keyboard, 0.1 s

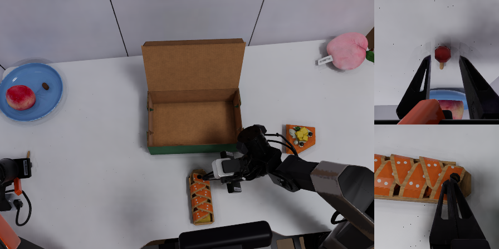R 51 820 145, -82 56 -13, -17 -2 99, 0. L -461 847 186, -5 94 35, -100 -1 -9, 32. Camera 870, 0 94 34, 100 0 0

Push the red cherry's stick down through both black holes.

L> x32
